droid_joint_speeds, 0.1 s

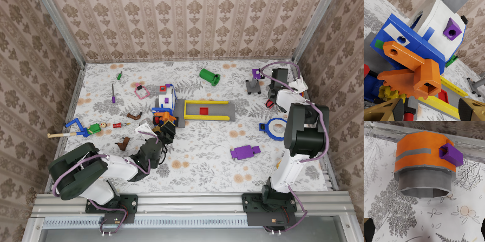R joints -7 108 70 -14 29 55, 450 -441 81, 45 -55 -70, -88 -39 -26, 90. L joints -52 84 17 55 -40 -53, 288 95 124, 96 -23 -19, -4 -72 69, 47. Camera -158 1 948, 49 3 -87, 0 -100 -3

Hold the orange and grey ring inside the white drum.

[0.00, -0.01, -0.01, 0.00, -0.02, 0.00, 0.02, 0.00, 0.00, 0.00, 0.00, 0.00, 0.00, 0.49]
